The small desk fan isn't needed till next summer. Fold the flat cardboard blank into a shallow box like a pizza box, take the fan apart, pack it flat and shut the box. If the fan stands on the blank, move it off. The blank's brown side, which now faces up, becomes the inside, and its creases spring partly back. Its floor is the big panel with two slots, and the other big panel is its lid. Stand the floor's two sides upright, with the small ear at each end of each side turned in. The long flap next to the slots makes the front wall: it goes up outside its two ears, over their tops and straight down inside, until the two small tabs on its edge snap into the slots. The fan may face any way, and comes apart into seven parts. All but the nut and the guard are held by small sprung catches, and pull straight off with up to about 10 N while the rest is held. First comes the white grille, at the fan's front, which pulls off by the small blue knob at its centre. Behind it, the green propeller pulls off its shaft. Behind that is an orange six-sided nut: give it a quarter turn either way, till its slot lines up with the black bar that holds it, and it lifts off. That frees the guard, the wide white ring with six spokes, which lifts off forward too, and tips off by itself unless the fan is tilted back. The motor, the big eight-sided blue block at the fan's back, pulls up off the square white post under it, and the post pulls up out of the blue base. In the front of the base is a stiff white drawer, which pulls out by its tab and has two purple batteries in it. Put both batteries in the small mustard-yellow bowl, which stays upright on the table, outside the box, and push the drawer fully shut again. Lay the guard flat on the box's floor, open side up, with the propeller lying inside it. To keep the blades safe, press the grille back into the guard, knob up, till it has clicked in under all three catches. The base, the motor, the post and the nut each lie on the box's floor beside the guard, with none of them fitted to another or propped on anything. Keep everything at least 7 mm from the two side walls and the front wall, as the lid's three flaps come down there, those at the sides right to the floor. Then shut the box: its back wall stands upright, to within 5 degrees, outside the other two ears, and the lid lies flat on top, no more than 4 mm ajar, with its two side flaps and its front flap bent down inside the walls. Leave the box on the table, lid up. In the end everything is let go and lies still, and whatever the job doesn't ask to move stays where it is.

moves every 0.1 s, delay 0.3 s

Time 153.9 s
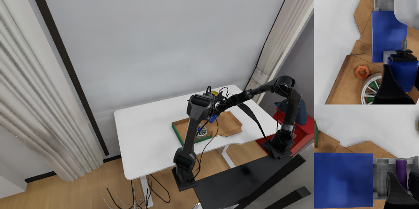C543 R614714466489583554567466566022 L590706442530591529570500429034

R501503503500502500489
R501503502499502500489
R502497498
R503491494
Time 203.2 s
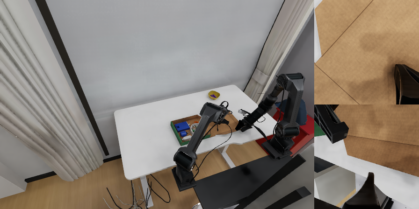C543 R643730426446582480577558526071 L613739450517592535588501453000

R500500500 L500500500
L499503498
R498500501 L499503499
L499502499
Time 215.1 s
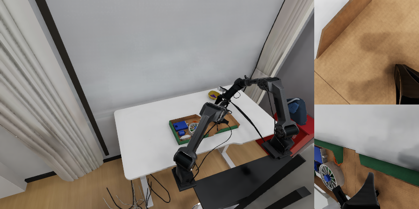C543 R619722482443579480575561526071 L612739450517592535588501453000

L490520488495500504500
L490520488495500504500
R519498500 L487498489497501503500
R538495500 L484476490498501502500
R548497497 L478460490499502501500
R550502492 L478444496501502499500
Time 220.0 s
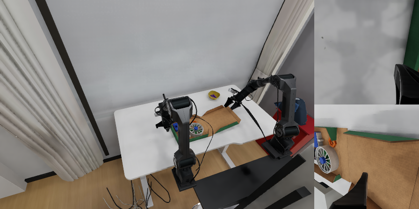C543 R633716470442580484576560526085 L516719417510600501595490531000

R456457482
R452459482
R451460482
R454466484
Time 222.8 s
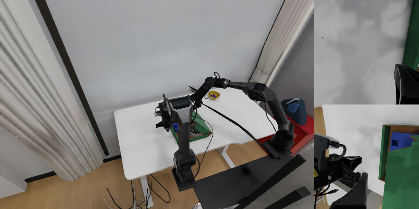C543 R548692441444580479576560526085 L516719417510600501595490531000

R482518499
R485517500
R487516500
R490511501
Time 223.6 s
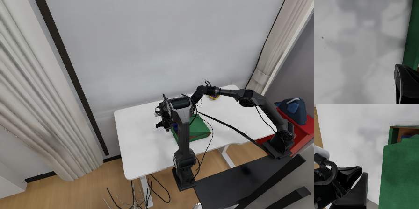C543 R538705438444580479576560525085 L516719417510600501595490531000

R494506501
R494505502
R493506501
R493507501
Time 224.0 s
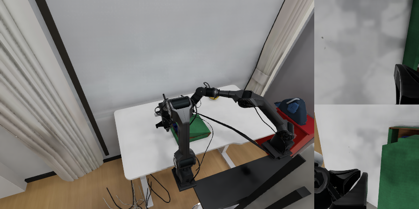C543 R537708438444580479576559525085 L516719417510600501595490531000

R494504501
R496501502
R496499502
R496498502
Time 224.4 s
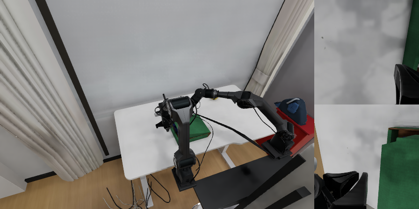C543 R536710438444581480577559525085 L516719417510600501595490531000

R496498502
R496498502
R497499502
R498499501
hold
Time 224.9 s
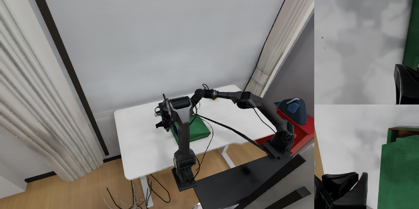C543 R536710438444581480577559525085 L516719417510600501595490531000

hold
hold
hold
R513486501500500500484
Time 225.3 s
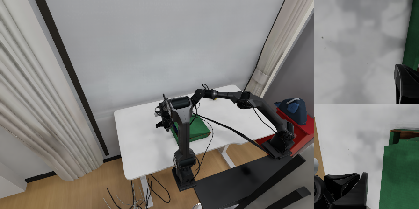C543 R535710438443580481576560526085 L516719417510600501595490531000

R526471502500500500484
R547479505502501496474
R560492511504503493481
R570510514505505490473
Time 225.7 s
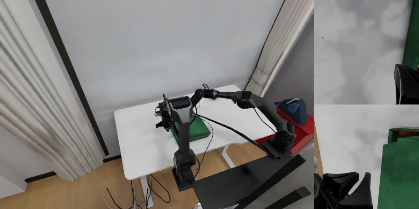C543 R537709438445581481576559527075 L516719417510600501595490531000

R575520515506505488481
R577523515507504488473
R577522514507503488481
R571523513507503489476
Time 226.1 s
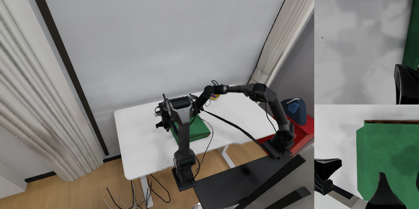C543 R556706439451586485581551527039 L516719417510600501595490531000

R566526511506503489484
R545533507504503493500
R528540503502502497500
R511540500
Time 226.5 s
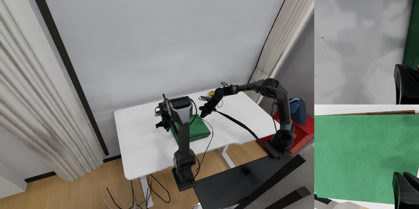C543 R580714443463592493588538528002 L516719417510600501595490531000

R504540497
R494528494
R488516492
R490507493
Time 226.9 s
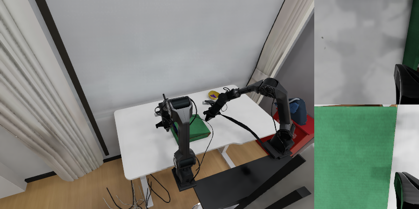C543 R588726444466594497590533530000 L516719417510600501595490531000

R493502496
R498501498
hold
hold
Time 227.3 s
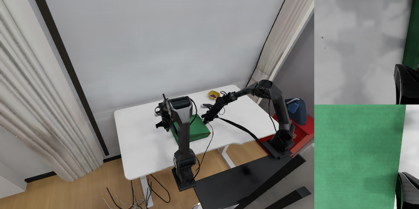C543 R585731443466594497590533529000 L516719417510600501595490531000

L509503507
L518507515
L524510520
L527513520499500500500
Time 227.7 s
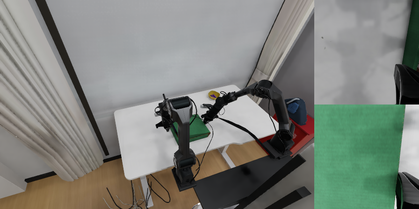C543 R585731443466594497590533528000 L516719417510600501595490531000

L524511516
L522509512
L520507508
L519506507
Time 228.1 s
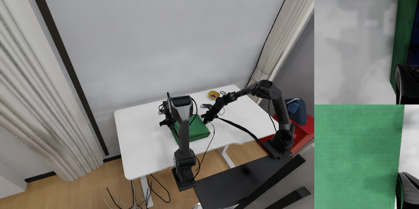C543 R585731443466594497590533527000 L523721423510600501595490530000

L519506506
L522506507
L516504506
L510503503
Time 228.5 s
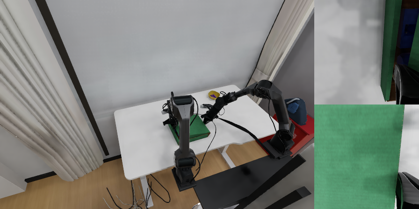C543 R585732443466594497590533527000 L528723425509600501595491531000

L497497499
L488491496
L485483495
L485476495
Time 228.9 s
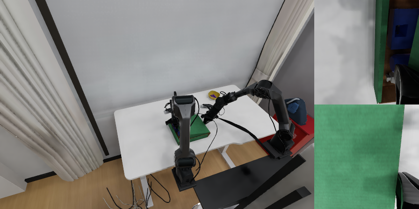C543 R585732443466594497590533527000 L532723426509600501595491531000

L494468496
L502463499
L504473499
L503486498
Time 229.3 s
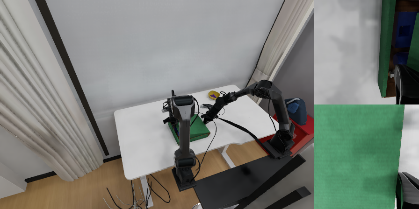C543 R585732443466594497590533527000 L528718426509600502594490532000

L501496497
L500499497
L500499498
hold
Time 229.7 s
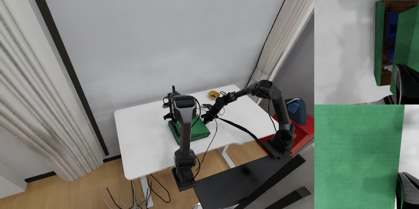C543 R585732443466594497590533527000 L528710426510599502595490531000

hold
hold
hold
hold
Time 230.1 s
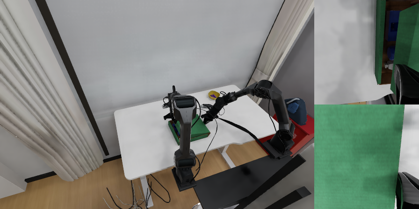C543 R585732443466594497590533527000 L528710426510600501595491531000

L514502504
L527505508
L531511509
L527517507
L513525504
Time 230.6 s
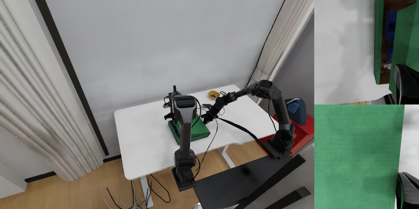C543 R585732443466594497590533527000 L531709427509600502595491531000

L503530503
L497532501
L496531497
L496523496
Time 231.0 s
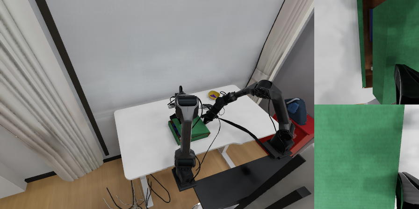C543 R585732443466594497590533527000 L538713428509600501595491530000

L496520496
L497519496
L497519496
L497515496
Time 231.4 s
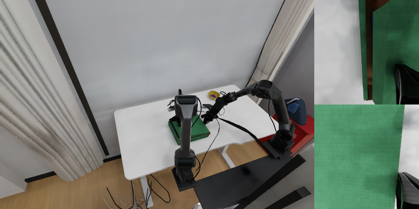C543 R585732443466594497590533527000 L538720429509600502595491531000

L498514496
L498515495
L498516495
L497517495
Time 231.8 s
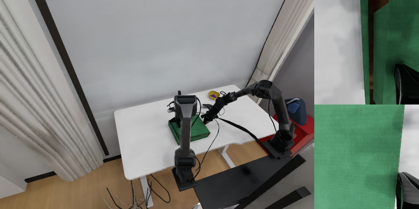C543 R585732443466594497590533527000 L537724429508600502595491530000

L498515495
L498512495
L499510495
L499508495
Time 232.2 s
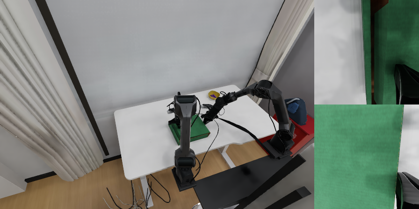C543 R585732443466594497590533527000 L537726429508600502595492530000

L499508495
L499508495
L499508495
L500506496
L500504497
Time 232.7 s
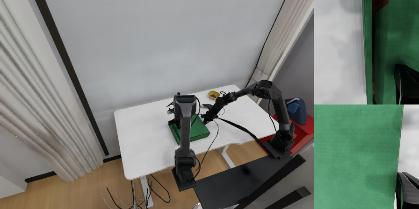C543 R585732443466594497590533527000 L537727429508600502595492530000

L500504497
L500504497
L493496495
L487487493
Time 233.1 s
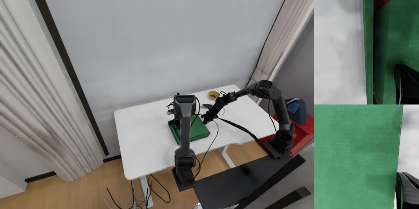C543 R585732443466594497590533527000 L537728428509600502595491530000

L476489489
L468491488
L464495488
L464498488
L477508493
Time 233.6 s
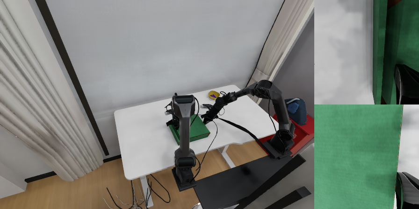C543 R585732443466594497590533527000 L532727426509600501595491531000

L489517498
L501521503
L506522504
L510513505
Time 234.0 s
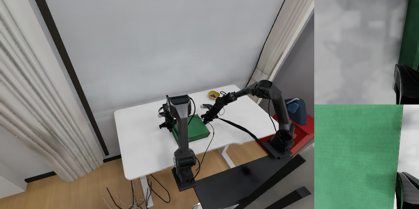C543 R585732443466594497590533527000 L521728422509600500594491531000

L514505506
R496499499 L511500505
R492499498 L507499504
R489499497 L503499504
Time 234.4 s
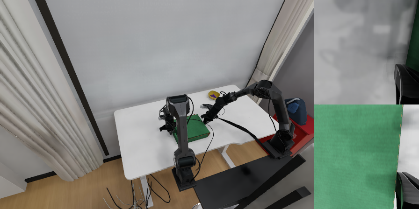C543 R585732443466594497590533527000 L523735422509600500595491530000

R488499497 L502498504
R489498497 L502498504
R489498497 L502498504
R487498496 L501498504
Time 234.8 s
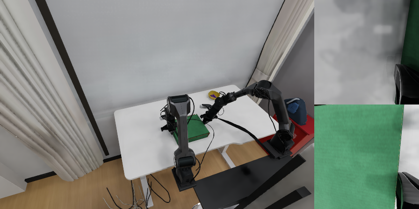C543 R583732442466594497590533527000 L524735422509600500595491530000

R485498494 L501498503
R487497495 L501498503
R489496496 L501498503
R490496496 L501498502
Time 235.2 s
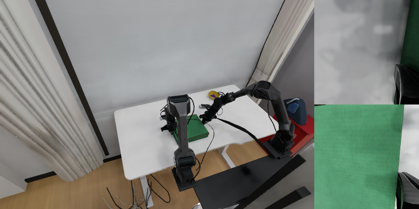C543 R582732442467594497591532527000 L524735422509600500595491531000

R490496496 L501499502
R490496496 L501499501
R490496496 L501499501
R491496496 L501499501
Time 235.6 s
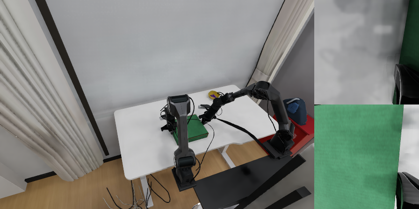C543 R581732442468595497591532526000 L524735423509600500595491531000

R493497497
R493497497
R493497497
R493497497
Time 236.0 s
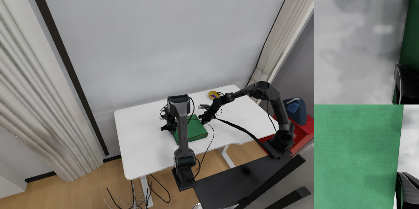C543 R581732442468595497591532527000 L524735423509600500595491531000

R493497497
R503495500 L494498498
R512494503 L486496496
R522491505501499501514 L478489492500501500514
R530489510501500501506 L472484489499500500507
R539475512501502500512 L467469482499499499513
R545462511501502500509 L465457477498498499509
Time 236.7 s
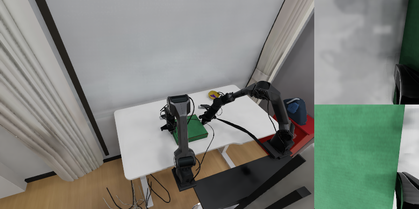C543 R582731441467594496590533529002 L523735423509600501595491529002

R548452508500502500521 L464449474498499500519
R550451505499500499515 L465448472497499500514
R552452503499500498521 L464448472497500500520
R552453502499499497515 L463448472497500500515
